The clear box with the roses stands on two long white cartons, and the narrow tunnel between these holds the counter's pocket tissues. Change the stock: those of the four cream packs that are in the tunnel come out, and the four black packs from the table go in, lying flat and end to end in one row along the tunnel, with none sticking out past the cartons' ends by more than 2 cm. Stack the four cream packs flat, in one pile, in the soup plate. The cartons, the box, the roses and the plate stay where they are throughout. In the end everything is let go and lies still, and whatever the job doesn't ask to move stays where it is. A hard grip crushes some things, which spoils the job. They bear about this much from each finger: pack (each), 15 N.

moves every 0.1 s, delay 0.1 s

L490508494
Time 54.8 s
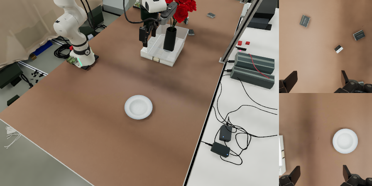C555 R509614405502600498452499413088e410551472 L637608651494600497455495411088e535551710

L479516487
L470523481502495499500
L463526477504489497500
L460526478505486496500
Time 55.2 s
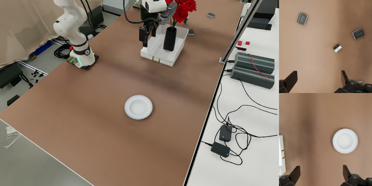C555 R509614405502600498452499413088e410551472 L631614645492600499459496409088e532551710

L459526481506485495500
L460526483506484494500
L462526485506483494500
L473518491504488494500
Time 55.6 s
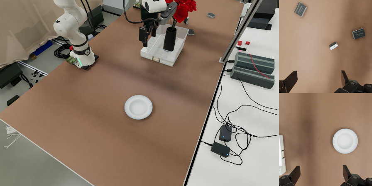C555 R509614405502600498452499413088e410551472 L619623638494600505473503404088e527550711

L474518491504488494500
L473518489504487494500
L469522486505485493500
L475516489504488494500
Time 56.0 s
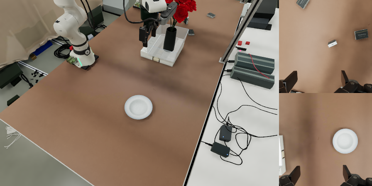C555 R509614405502600498452499413088e410551472 L612628635496600508483508402088e524550711

L474517488504488494500
L473518488504487493500
L470522487505485492500
L477516490504489493500
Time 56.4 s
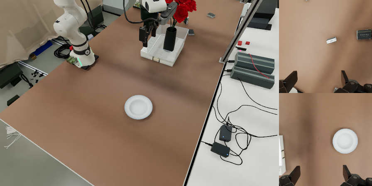C555 R509614405502600498452499413088e410551472 L604635630498599513496513401088e523550710

L475517490503489493500
L474518489503487493500
L470522488504485492500
L477516491503489493500
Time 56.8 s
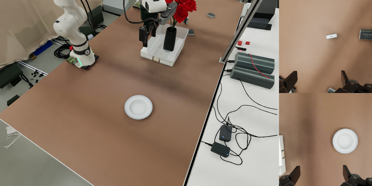C555 R509614405502600498452499413088e410551472 L595641627500598518509518402088e521550709

L476518490503489492500
L475520489503488492500
L471524487504486491500
L478519489503489493500
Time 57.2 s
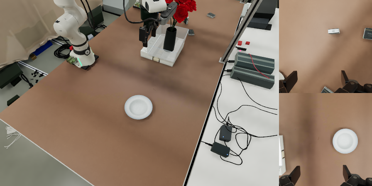C555 R509614405502600498452499413088e410551472 L586647624503597522521521405088e520550708

L476520489503489493500
L475522489503488492500
L471525488503486491500
L477520490502490493500
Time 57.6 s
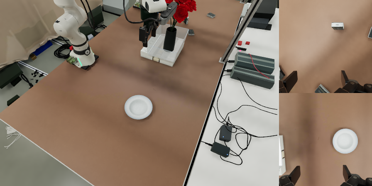C555 R509614405502600498452499413088e410551472 L576654621505596527535524409088e521550705

L475520490502489493500
L474521491502488492500
L470524491503486490500
L477519492502490492500
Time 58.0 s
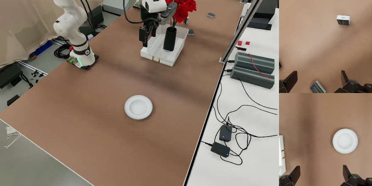C555 R509614405502600498452499413088e410551472 L567660619507595531546525415088e522551702

L475521492502490492500
L473522493502489491500
L469525493502487490500
L476519493501490492500
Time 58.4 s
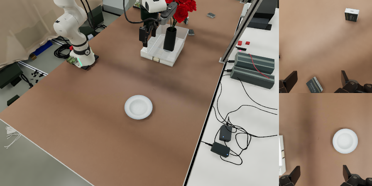C555 R509614405502600498452499413088e410551472 L557667618509593536557524422088e523552699

L474520494501490492500
L473521494502489491500
L468525495502487490500
L475520495502490491500
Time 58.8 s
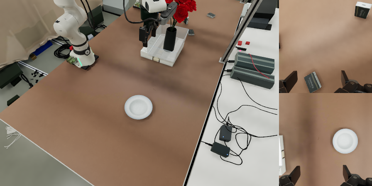C555 R509614405502600498452499413088e410551472 L550672617511592539566523428088e524553695

L473521496502490491500
L472522496502489490500
L468524496502487490500
L476518495501490492500
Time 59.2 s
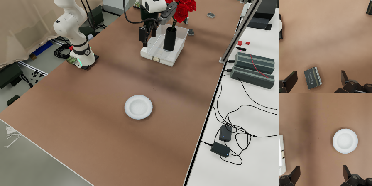C555 R509614405502600498452499413088e410551472 L540679618513589543575519436088e526555690

L475520495501490491500
L474522493501489490500
L469526492502488489500
L476521491501491491500
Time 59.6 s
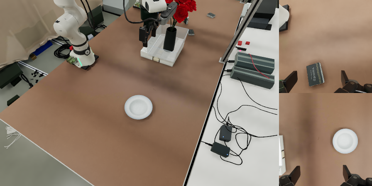C555 R509614405502600498452499413088e410551472 L532686619515587546582515445088e527558684

L476524492502491491500
L476527493502489490500
L478526493501489491500e473515472
L478528494501490490500
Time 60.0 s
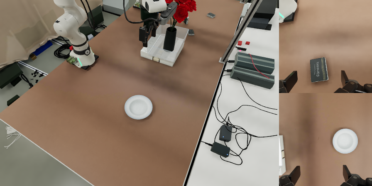C555 R509614405502600498452499413088e410551472 L525694619518585550588509453088e524562677

L477526495501490491500
L480521495500491492500
L485519495499493494500
L490517494499494495500
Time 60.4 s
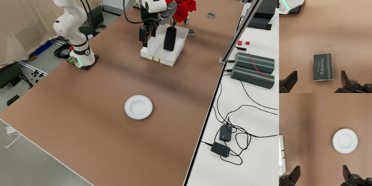C555 R509614405502600498452499413088e410551472 L519701620520582553591504460088e513565671

L495515495499494496500
L496513495499495497500
L497511495499496498500
L496510495499497499500
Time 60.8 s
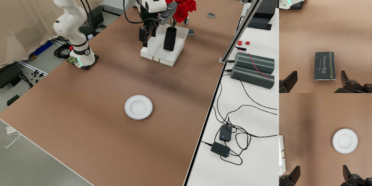C555 R509614405502600498452499413088e410551472 L518706621521581554593501463088e506568669

L496510495499497499500e482507496
L496510495498497499500e479507496
L496508495
L496506495
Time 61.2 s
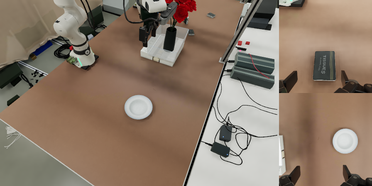C555 R509614405502600498452499413088e410551472 L518708621521581555594500465088e504569668

L497503495
L498502495
L498501495
L498501495
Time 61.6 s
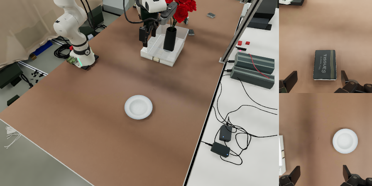C555 R509614405502600498452499413088e410551472 L518709621521581554594499465088e502569668

L497501496
L498500497
L498500498
hold
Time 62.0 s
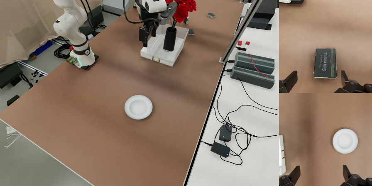C555 R509614405502600498452499413088e410551472 L517709620520582553594500465088e501570668

hold
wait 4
L505504503
L508507505
L509509505501501500500
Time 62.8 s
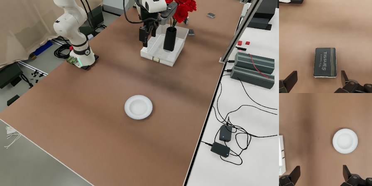C555 R509614405502600498452499413088e410551472 L518709620520582554594500465088e501570668

L509510506e489504499
L507511507e486504500
L506510507
L503508507
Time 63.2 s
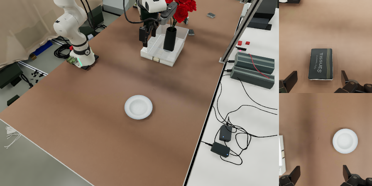C555 R509614405502600498452499413088e410551472 L520712621520581554594500465088e499572666

L502508508
L503509508e487502503
L503508508e485503503
L502507507
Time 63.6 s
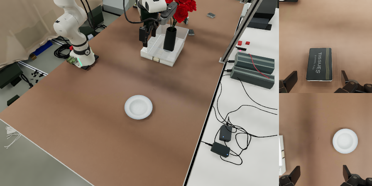C555 R509614405502600498452499413088e410551472 L521714621520581554594500465088e496573666

L501505507
L500503506
L501502506
L501501506
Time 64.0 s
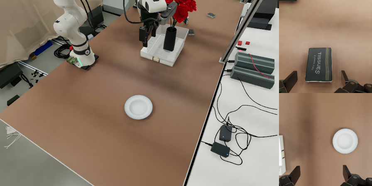C555 R509614405502600498452499413088e410551472 L521715622521581554593500464088e493574666

L501501506
L500501506
L499500504
L499499503
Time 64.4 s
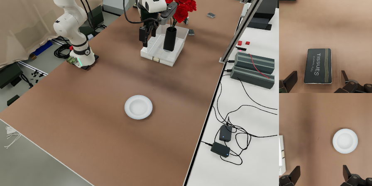C555 R509614405502600498452499413088e410551472 L521716623521581554593500464088e493574666

L499498501
L499497501
L499497500
L499497500
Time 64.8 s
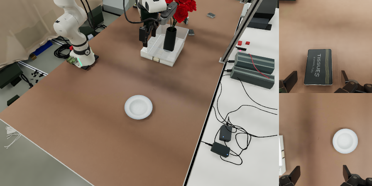C555 R509614405502600498452499413088e410551472 L521716623521581554593500464088e493574666

hold
hold
hold
hold
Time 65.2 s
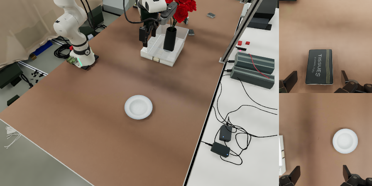C555 R509614405502600498452499413088e410551472 L521715623520582554593500464088e494573667

hold
L501501500500500500460
L501501500500500500460
L501501500500500500462
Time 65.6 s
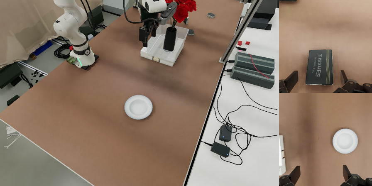C555 R509614405502600498452499413088e410551472 L521715623520582554593500464076e494573667

L501501500500500500472
L500501499500500500481
L500500499500500500490
hold
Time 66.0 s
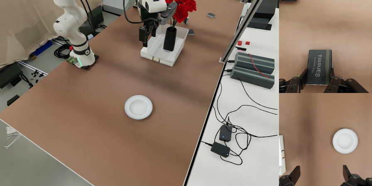C555 R509614405502600498452499413088e410551472 L521715623520582554593500464048e494572667

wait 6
L501493500
L501486500
L501474500
L500464500e499483520
L500467502e498485519
L499475504
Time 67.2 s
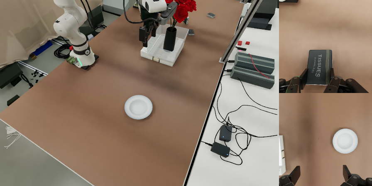C555 R509614405502600498452499413088e410551472 L522709621520583553594500465048e494571669

L497485506
L499492508
L500494508
L500494507
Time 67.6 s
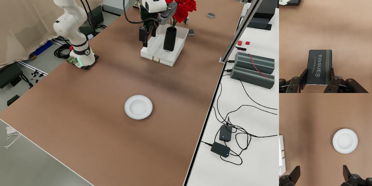C555 R509614405502600498452499413088e410551472 L521707622520583553594500465048e494569671

L500494505
L500495503
L500496501
L501497501
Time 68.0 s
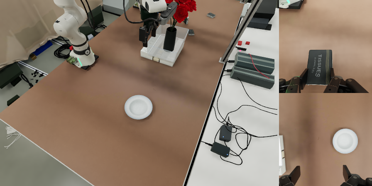C555 R509614405502600498452499413088e410551472 L521706623520582554594501465048e494569672

L501499500
hold
hold
hold
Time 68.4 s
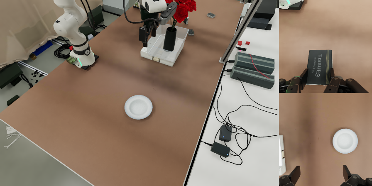C555 R509614405502600498452499413088e410551472 L521706623520582554593500464048e494569672

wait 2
L505495495499504503500
L511489491498507505500
L514488487497512510500
L516490485496516514500
